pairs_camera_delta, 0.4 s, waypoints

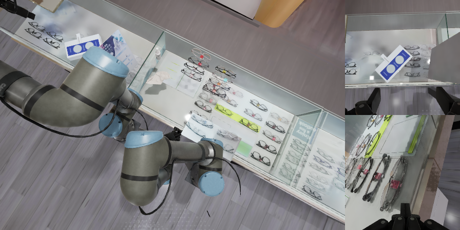R 68 121 1157, 66 -25 71, -8 91 40, 2. L -568 -396 622, 17 -14 98, 87 48 -8, 88. Camera 1207, 0 -16 -99

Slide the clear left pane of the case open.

R: position x=+60 y=+32 z=-6 rotation rx=+0.1 ry=+0.4 rz=-0.1 | L: position x=+0 y=+0 z=+0 rotation rx=-0.1 ry=+0.0 rz=+0.1
